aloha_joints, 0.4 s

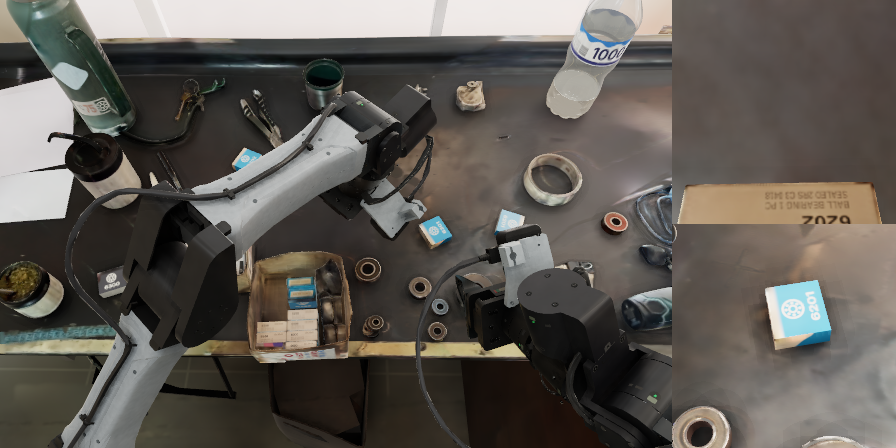R joints 41 46 25 -16 19 14, 242 -169 135, 78 25 -58, 31 -95 0, 63. L joints -43 139 127 -69 -21 86, 415 10 69, 35 17 -92, -77 62 -18, 35. Camera -3 0 708, 49 3 -87, 2 -100 -3
[-0.745, 2.430, 2.220, -1.204, -0.373, 1.503, 0.35, 0.721, 0.809, 0.443, -0.284, 0.330, 0.249, 0.64]

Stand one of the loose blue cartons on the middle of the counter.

[-0.744, 2.344, 2.012, -0.954, -0.471, 1.213, 0.30, 0.721, 0.809, 0.443, -0.284, 0.330, 0.249, 0.65]
